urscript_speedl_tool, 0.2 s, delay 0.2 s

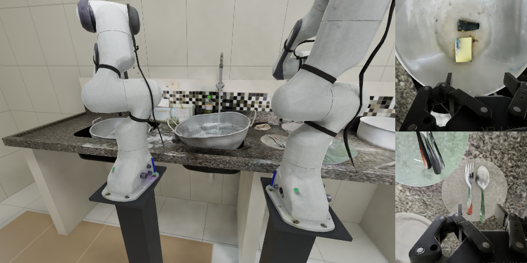R 495 284 887, 0 100 2, -100 0 -1, 60. L -510 324 1146, 2 100 4, 37 -5 93, 88. Camera 628, 0 37 93, 100 0 0

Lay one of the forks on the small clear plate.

speedl(in_tool([0.000, -0.001, 0.002, 0.00, 0.00, 0.00]), a=5) # right
rq_move(82) # right
speedl(in_tool([0.000, 0.000, 0.000, 0.00, 0.00, 0.00]), a=5) # left
rq_move(0) # left
